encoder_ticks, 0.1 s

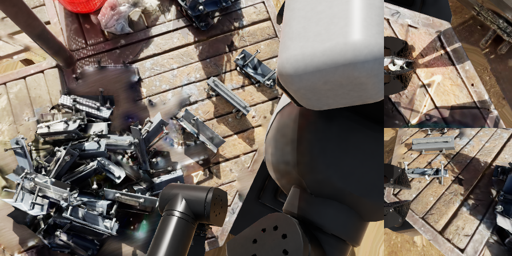R joints -28 -93 82 -105 -110 29 11, 157 -361 118, 4 50 -86, -18 -85 -50, 18. L joints -44 54 -104 -118 -118 -68 -28, 118 267 17, -4 14 -99, 96 27 0, 13. Camera 171 210 1165, 7 -15 -99, -90 -45 0
1726,992,2985,853,799,2383,2178,18,1546,2660,869,706,710,1273,1731,13

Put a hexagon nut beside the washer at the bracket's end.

1726,992,2985,853,799,2383,2178,18,1542,2669,878,686,730,1258,1717,0
